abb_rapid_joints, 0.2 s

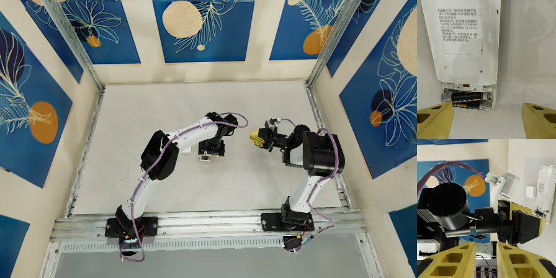R joints -8 106 29 79 -86 93, 318 -187 145, 24 97 0, -2 0 -100, 16. L joints -49 132 112 -73 -5 -45, 294 -11 39, 3 11 -99, -7 -99 -11, 55. Camera -176 3 956, 51 -1 -86, -3 -100 -1
T_ROB_R: MoveAbsJ [-8.4,106.2,29.0,79.1,-85.7,93.1], vmax, fine, tool0;
T_ROB_R: g_MoveTo 16.4;
T_ROB_L: MoveAbsJ [-49.3,132.2,111.5,-73.1,-5.4,-45.2], vmax, fine, tool0;
T_ROB_L: g_MoveTo 55.3;

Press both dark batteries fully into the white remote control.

T_ROB_R: g_MoveTo 16.3;
T_ROB_L: MoveAbsJ [-49.4,132.5,113.2,-77.5,-9.0,-46.7], vmax, fine, tool0;
T_ROB_L: g_MoveTo 54.6;
